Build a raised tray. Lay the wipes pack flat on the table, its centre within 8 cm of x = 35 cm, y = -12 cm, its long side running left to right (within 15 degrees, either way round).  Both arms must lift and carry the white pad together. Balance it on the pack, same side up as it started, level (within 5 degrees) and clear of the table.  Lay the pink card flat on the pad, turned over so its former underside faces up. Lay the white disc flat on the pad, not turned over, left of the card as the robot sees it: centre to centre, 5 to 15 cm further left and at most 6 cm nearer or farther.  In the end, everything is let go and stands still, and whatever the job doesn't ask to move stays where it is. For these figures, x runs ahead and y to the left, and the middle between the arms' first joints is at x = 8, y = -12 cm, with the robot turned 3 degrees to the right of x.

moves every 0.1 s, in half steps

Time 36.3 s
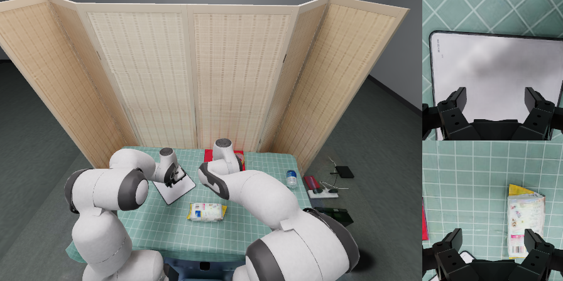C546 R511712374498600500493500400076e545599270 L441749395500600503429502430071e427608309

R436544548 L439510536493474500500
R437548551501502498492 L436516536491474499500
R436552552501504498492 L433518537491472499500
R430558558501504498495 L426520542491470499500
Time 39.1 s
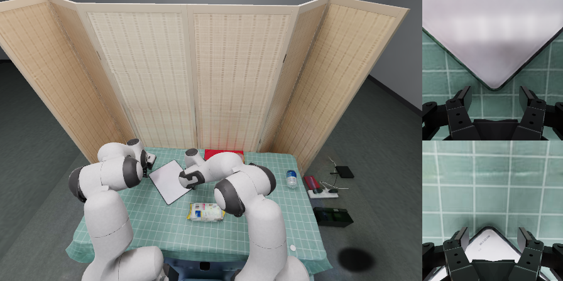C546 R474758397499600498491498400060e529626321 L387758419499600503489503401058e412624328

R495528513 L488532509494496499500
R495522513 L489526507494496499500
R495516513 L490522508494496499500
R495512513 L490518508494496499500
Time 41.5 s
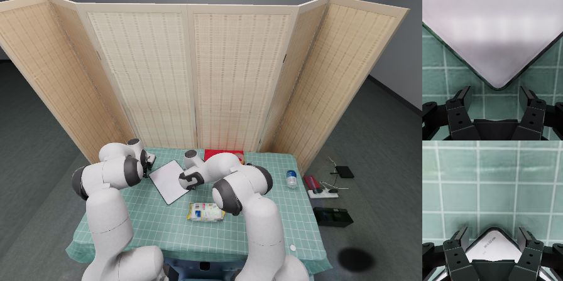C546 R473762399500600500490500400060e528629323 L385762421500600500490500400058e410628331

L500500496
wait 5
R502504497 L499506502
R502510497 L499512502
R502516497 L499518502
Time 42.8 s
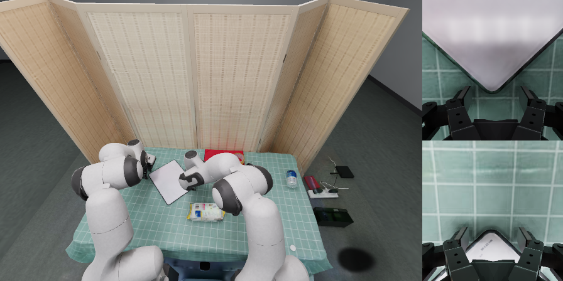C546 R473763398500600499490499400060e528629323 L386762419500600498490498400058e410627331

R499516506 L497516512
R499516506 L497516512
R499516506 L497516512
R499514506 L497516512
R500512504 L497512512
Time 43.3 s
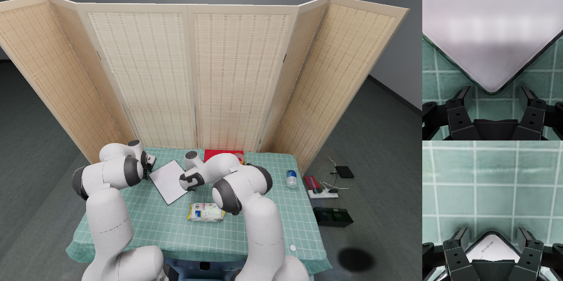C546 R473764398500600500490500400060e528630323 L386764419500600499490499400058e410628331

R498506503 L497508512
R498506503 L497506510
R498506503 L497504510
R498506503 L498504508
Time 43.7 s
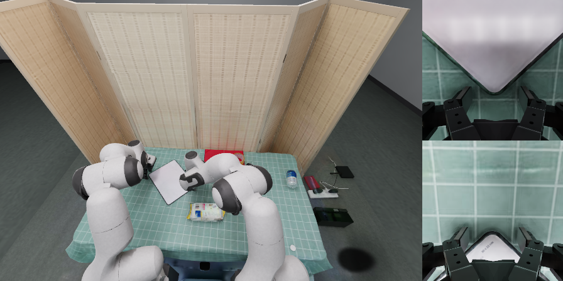C546 R473764398500600500490500400061e528630323 L386764420500600499490499400058e410628332

R498506503 L499504506
R498506503 L498504503
R498506503 L498504503
R499502502 L499502502
R500498500 L500498500
R500496500500500500492 L500498500500500500493
R500496500500500500492 L500496500500500500493
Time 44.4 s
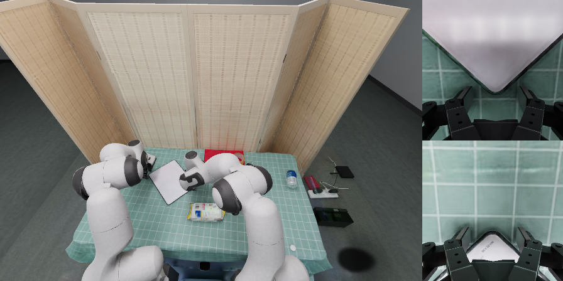C546 R473763398500600500490500400055e528629323 L386764420500600500490500400054e410628332

R501494498500500500486 L500498500500500500488
R502496497500500500491 L501494494500500500492
R500498496500500500491 L501496491500500500492
L501494487
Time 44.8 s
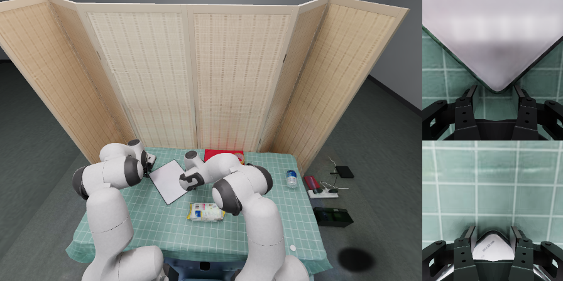C546 R473763398500600500490500400041e528629323 L385763421500600500490500401041e410628332

R496500500 L507494485
R490502501 L514496485
R482502503 L520496482
R476502504 L526496480
R471500506 L533494480
R465498507 L539492477
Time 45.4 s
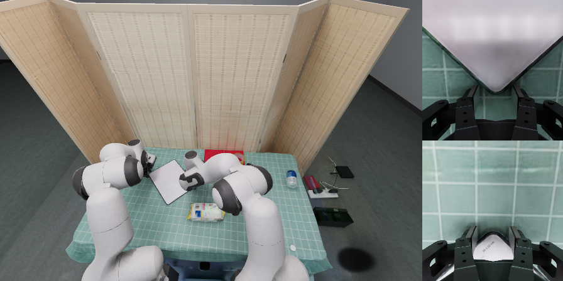C546 R473763398500600500491500400041e528629323 L385763421499600500490500400041e410628332

R462492510499502502500 L544484477498500496500
R461484511500502504500 L549478473497500493500
R458468512499502506500 L554462472498500492500
R455452513499502509500 L559446472497500489500
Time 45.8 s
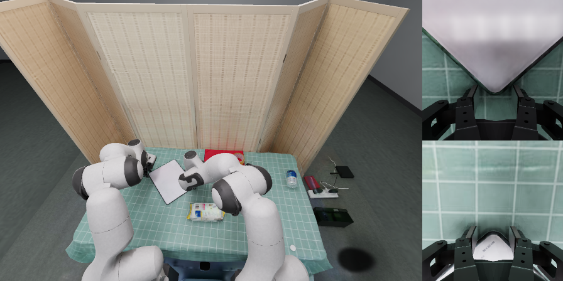C546 R473762399500600501491501400041e528629322 L385762422499600501490501400041e410627331

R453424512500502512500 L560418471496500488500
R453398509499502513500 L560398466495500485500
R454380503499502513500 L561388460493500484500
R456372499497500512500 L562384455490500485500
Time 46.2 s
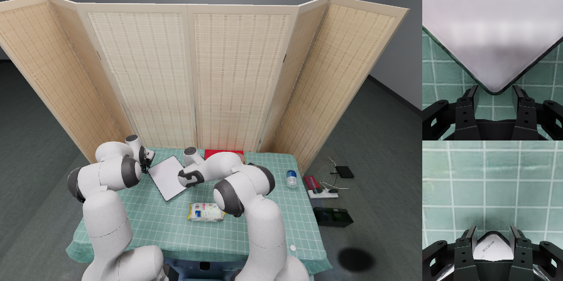C546 R471754401498600502489502401041e529626320 L386752424500600503491503400041e411623327

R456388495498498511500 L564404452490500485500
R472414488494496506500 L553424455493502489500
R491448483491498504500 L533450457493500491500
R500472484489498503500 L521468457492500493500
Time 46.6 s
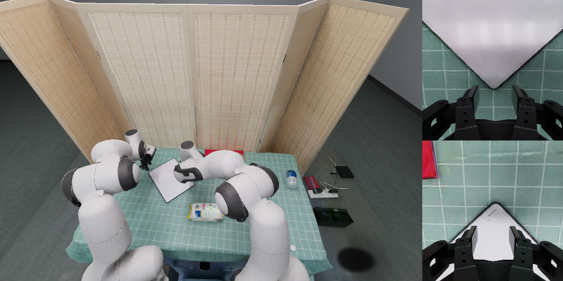C546 R466743402496600505489504401040e530622316 L391743423502600502490502401041e413619323

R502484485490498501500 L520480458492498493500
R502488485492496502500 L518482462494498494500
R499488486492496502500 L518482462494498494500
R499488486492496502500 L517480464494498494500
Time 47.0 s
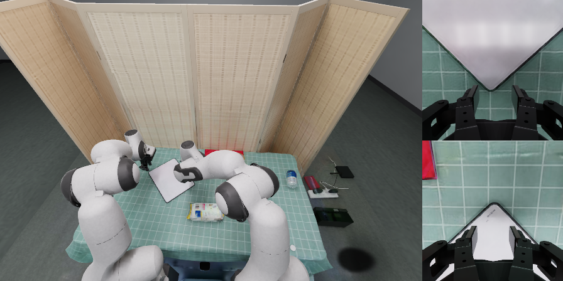C546 R467742401495600503489503401040e530621316 L391743421503600501491501400041e413618322

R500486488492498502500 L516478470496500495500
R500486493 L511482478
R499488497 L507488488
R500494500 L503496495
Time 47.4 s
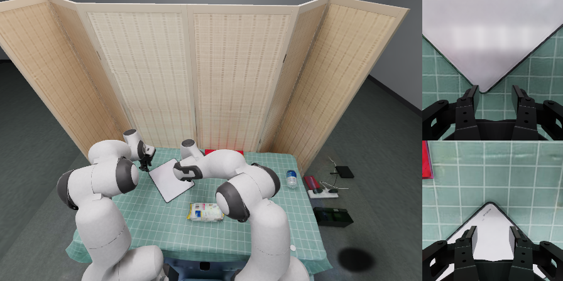C546 R467741400495600500490500401040e531621316 L393740418505600499491500400041e414616319

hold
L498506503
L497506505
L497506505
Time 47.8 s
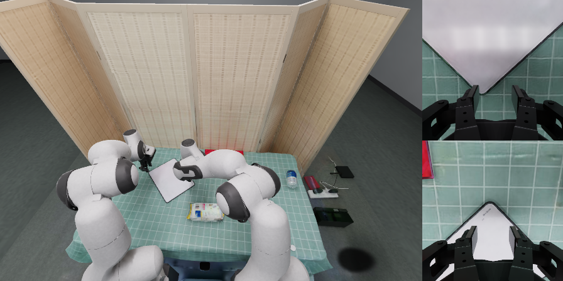C546 R467740400495600500490500400040e531621315 L393739417505600499490500400041e414615319

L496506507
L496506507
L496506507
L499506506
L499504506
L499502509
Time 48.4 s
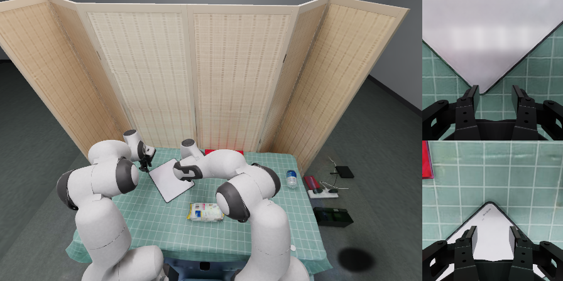C546 R467740400495600500490500400040e531621315 L393740417505600499490499400041e414615319

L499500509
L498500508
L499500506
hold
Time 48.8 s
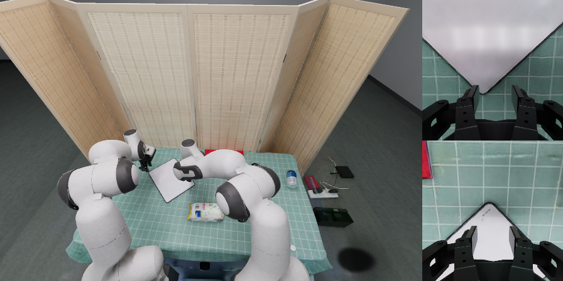C546 R467741400495600500490499400040e531621316 L393740418505600499490500400041e414616319

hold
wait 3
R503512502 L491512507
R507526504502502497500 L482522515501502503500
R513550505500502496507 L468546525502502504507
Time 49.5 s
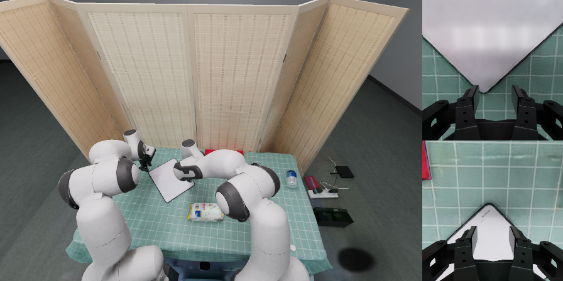C546 R467742400495600499490499401040e531621316 L392741418505600499490500400041e414616320

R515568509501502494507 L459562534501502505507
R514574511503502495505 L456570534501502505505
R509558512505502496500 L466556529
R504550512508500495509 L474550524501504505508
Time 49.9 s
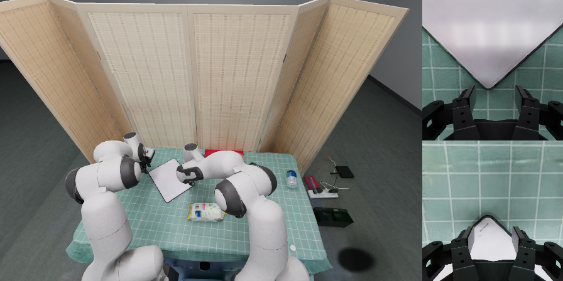C546 R470751399496600497488496401048e530625320 L388749421504600499491500400048e411622326

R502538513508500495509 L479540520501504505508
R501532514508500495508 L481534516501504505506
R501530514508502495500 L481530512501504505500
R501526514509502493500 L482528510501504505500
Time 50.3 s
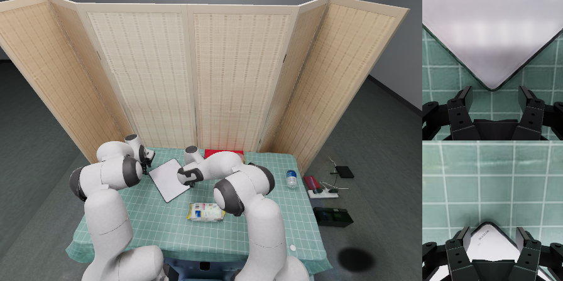C546 R471757399496600497488497401057e529627322 L386756424503600500490500400056e410626330

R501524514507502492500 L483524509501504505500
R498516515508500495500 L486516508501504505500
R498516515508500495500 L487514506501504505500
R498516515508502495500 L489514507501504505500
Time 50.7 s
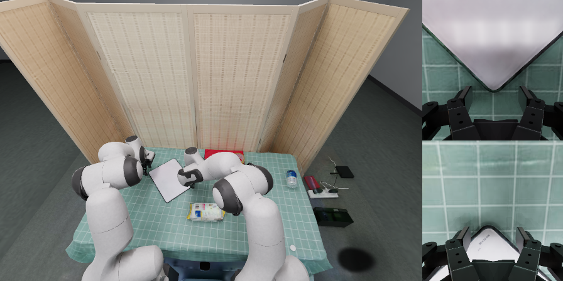C546 R471759400497600497488497401057e528629322 L385759424503600500490500401056e410628332

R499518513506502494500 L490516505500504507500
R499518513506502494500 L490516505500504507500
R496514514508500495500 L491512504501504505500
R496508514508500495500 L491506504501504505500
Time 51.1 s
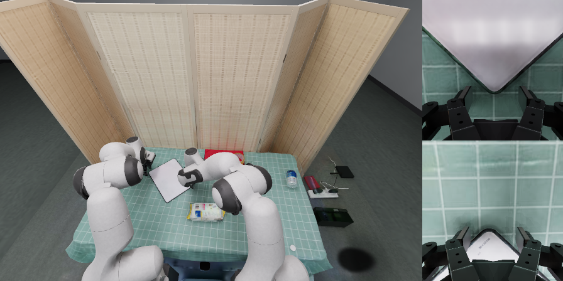C546 R471761400498600497488496401057e528630323 L385761424502600500489500401056e410629333

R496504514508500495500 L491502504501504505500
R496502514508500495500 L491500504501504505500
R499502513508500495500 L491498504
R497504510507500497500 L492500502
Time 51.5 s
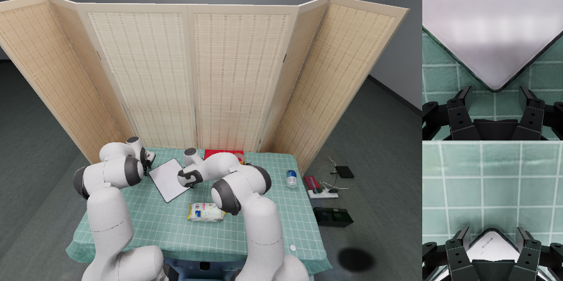C546 R471761401499600498488498401057e527630323 L384761425501600500488500401056e410629333

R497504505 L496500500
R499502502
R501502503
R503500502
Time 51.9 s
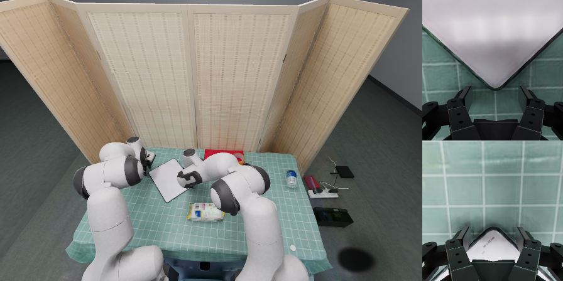C546 R471762401500600500488500401057e526630323 L384761425500600500487500401056e410629333

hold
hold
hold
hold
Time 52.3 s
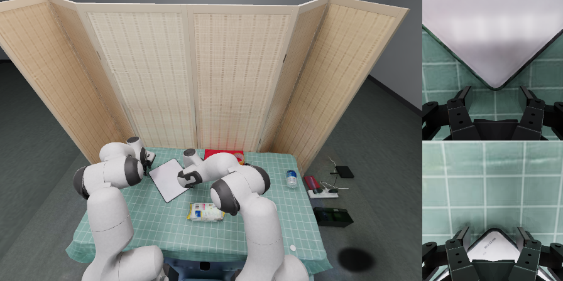C546 R471762402500600500488500401057e526631323 L384761425500600500487500401056e410629333

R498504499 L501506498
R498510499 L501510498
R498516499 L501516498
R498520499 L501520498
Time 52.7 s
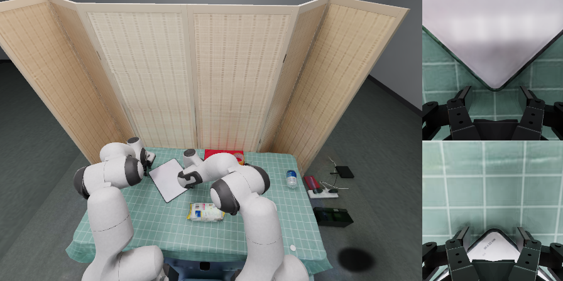C546 R471763401500600500488500401057e526631324 L384762425500600500488500401056e410630333

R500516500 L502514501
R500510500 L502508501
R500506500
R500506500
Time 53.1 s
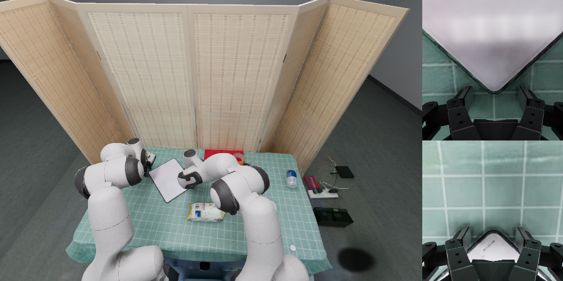C546 R471764401500600500488500401057e526631324 L384764424500600500488500401056e409631334

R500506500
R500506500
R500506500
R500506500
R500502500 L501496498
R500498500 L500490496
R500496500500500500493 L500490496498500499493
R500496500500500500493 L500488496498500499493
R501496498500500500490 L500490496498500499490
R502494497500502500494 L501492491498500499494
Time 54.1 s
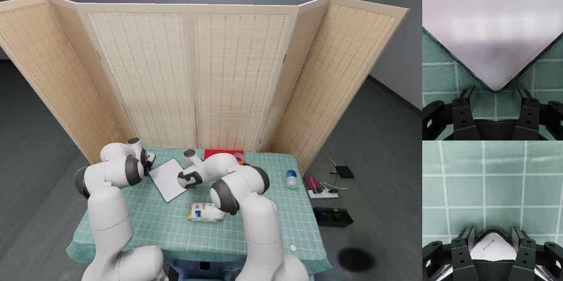C546 R471763401500600500488500401048e526631324 L384763425500600501488501401048e409631334

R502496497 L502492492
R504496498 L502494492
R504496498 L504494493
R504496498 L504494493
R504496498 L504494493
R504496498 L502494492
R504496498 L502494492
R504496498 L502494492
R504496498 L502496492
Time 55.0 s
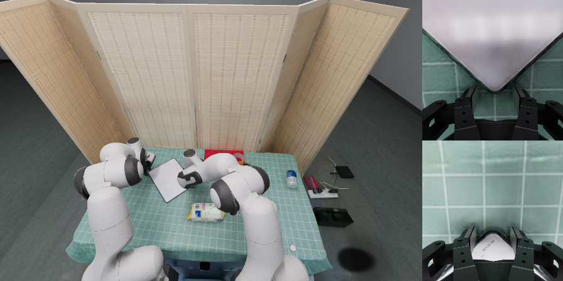C546 R471763401500600500488500401044e526631324 L384762425500600500488500401044e409630333

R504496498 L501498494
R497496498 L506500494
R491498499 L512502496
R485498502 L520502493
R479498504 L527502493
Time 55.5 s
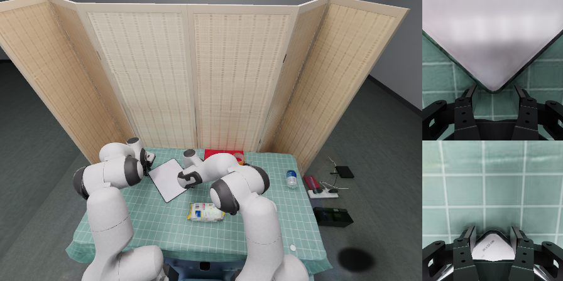C546 R471763401500600500488500401044e526631324 L384762424500600500488500401044e409630333

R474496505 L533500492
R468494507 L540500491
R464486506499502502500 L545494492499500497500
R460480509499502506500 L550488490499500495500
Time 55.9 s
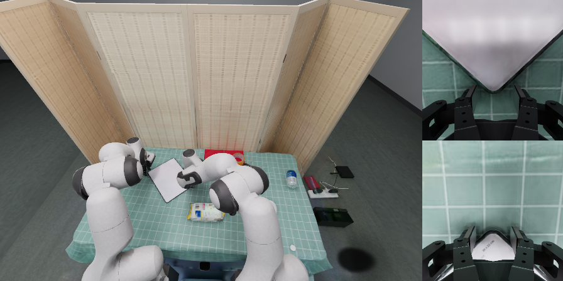C546 R471763401501600500488500401044e526631324 L384761424499600500488500401044e410629332

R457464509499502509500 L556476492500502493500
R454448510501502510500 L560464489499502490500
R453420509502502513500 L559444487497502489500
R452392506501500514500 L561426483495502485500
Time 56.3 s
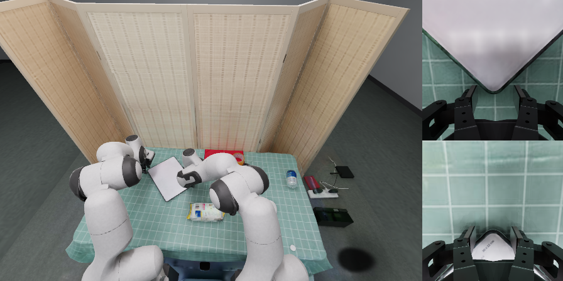C546 R471761402501600500488500401044e526631323 L384754425499600502489502401044e410625329

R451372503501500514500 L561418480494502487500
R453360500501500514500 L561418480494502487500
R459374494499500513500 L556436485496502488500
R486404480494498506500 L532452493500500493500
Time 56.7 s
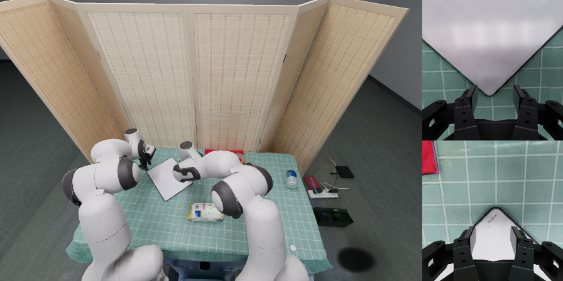C546 R464748406496600504487504401044e527626320 L390743423503600499487499401044e412620324

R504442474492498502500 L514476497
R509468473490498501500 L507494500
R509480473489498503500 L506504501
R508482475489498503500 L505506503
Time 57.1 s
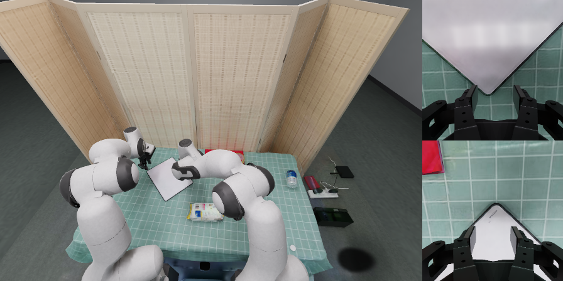C546 R464743406496600505486504401044e528624318 L391739422503600499487499401044e412618322

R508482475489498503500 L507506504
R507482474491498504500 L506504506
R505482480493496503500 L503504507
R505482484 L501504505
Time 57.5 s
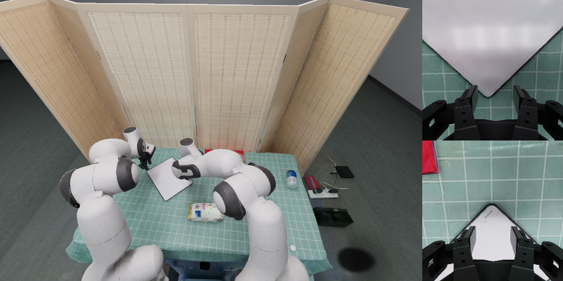C546 R464742404494600501487500401044e528624318 L392740422505600499489500401044e412618322

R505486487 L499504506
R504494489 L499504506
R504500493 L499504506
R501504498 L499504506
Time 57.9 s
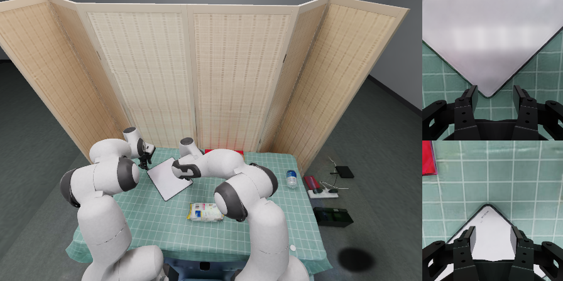C546 R465740402494600500488500401044e529622316 L392740422506600499488500401044e413618322

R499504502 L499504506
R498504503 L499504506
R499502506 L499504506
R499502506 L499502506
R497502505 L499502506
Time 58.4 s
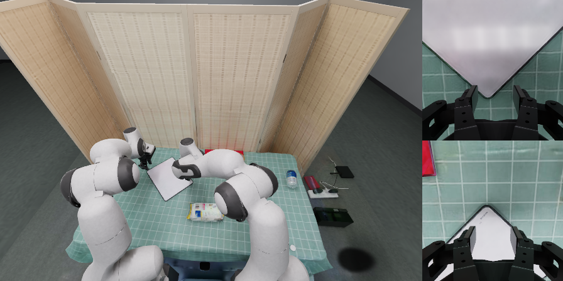C546 R465740402495600500488499401044e529622316 L392740422505600499488499401044e413618322

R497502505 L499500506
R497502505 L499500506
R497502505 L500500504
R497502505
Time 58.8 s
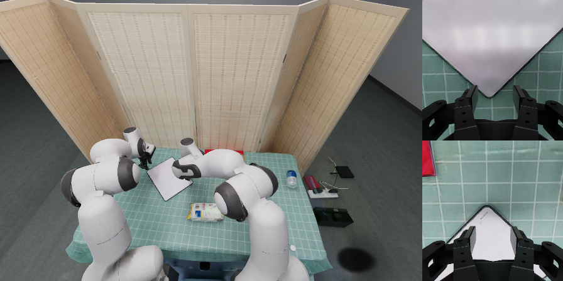C546 R465740402495600500488500401044e529622316 L391740422505600499488500401044e413618322

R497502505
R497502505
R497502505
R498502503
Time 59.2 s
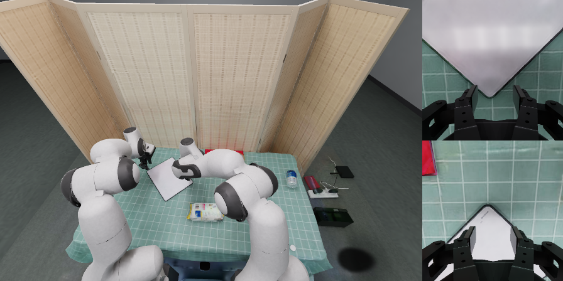C546 R465740402494600501488500401044e529622316 L391740423505600499488500401044e413619323

R498502503
R502512504499500497500 L492508502
R504520505 L484516504501500503500
R512542507499498495500 L469536509500498504500
R517558510500498493500 L454552514500498507500
R520572514501498491500 L445568518500498507500
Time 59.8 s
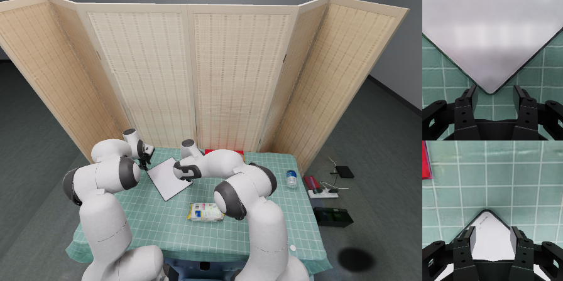C546 R467745402495600499487498401044e529624318 L388744424504600500490501401044e412621325

R519576516502496489500 L444574520499500509500
R512558514502496492500 L457558516499502506500
R508550514504496493500 L463552515499502506500
R505540515504496493500 L468542514
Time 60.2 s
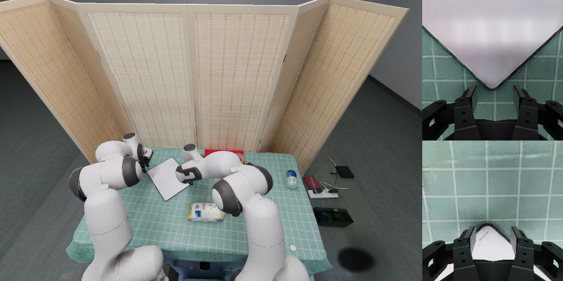C546 R469755402497600498488498401044e528628322 L382754425502600500491500400044e410627330

R505536515504496493500 L469538512
R503528514504496493500 L473530510
R502526513503498495500 L477526507
R503522511503498495500 L481524505
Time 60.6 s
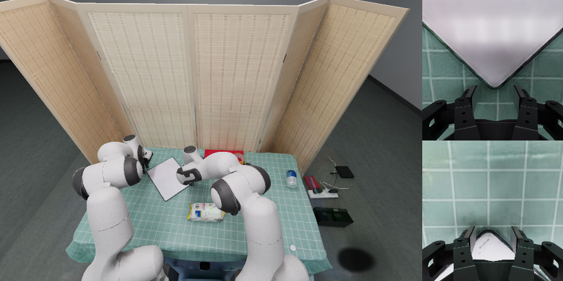C546 R470759403498600498488498401044e527631323 L380759426502600500491500400044e409630333

R503518511503498495500 L484518504
R503518511503498495500 L487518502
R500518512505498496500 L487516502
R500514512505498496500 L488512500
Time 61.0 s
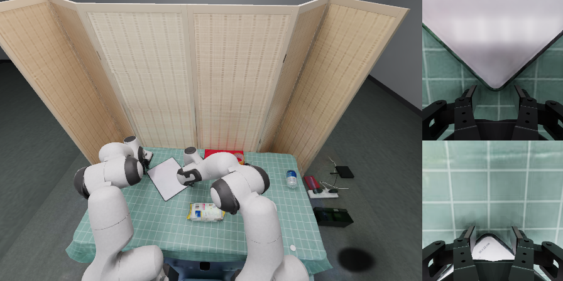C546 R470762403497600498488498401044e526632324 L380762427502600500491500400044e408632334

R501516510505498496500 L488514500
R501518510504498493500 L488514500
R501514510504498493500 L488512500
R501512510503498495500 L488508500
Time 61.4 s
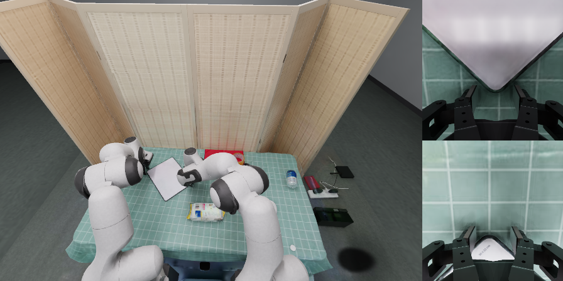C546 R470763403498600499489498401044e526632325 L380763427502600500491500400044e408632335

R499512509503498495500 L488508500
R499512509503498495500 L488508500
R499512509503498495500 L488508500
R499512509503498495500 L490508501
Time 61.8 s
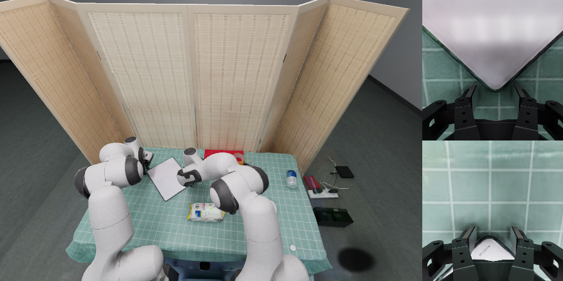C546 R470763403498600499489499401044e526633325 L380763427501600500490500401044e408632335

R499510509 L490508501
R500510507 L491508499
R500510507 L491508499
R500510507 L491508499
R496508507 L499506497
R490506508 L509502493
R483506509 L514502492
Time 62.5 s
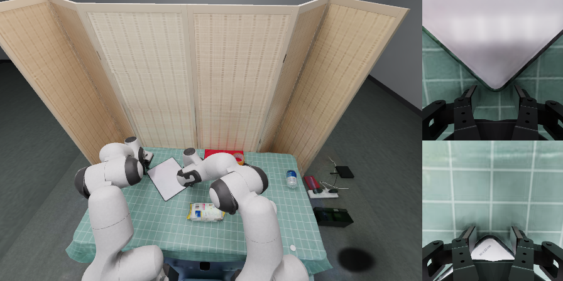C546 R470763403499600499490499400044e526633325 L380763427501600500489500401044e408633335

R478506510 L522502490
R480506507 L522502490
R500500500500500500500 L500500500500500500500
hold
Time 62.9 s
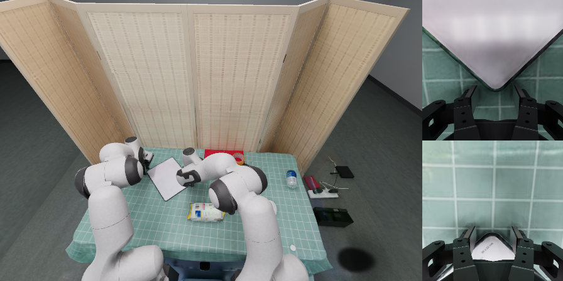C546 R469763404499600500491500400044e525633325 L380763427500600500488500401044e408633335

R504498498
hold
R500498500 L505500499500498500500
R499498502499504497500 L509502496500496500500
R495498501 L514502497
R491498504 L517502494
R488498504 L520502493
R486498503 L525502494
